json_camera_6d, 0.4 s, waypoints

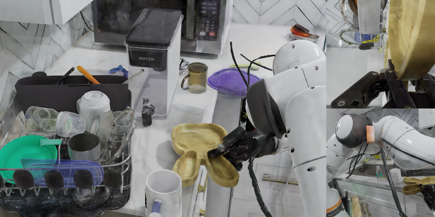R 127 124 1039, -90 23 -37, -1 84 55, 24. Camera 689, 0 -85 -53
{"arm": {"position": [0.127, 0.124, 1.039], "rotation": [-0.433, -0.497, 0.752, -0.012, 0.837, 0.547], "gripper": 0.024}}

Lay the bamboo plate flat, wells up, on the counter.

{"arm": {"position": [0.127, 0.126, 1.048], "rotation": [-0.416, -0.478, 0.774, -0.003, 0.852, 0.524], "gripper": 0.000}}
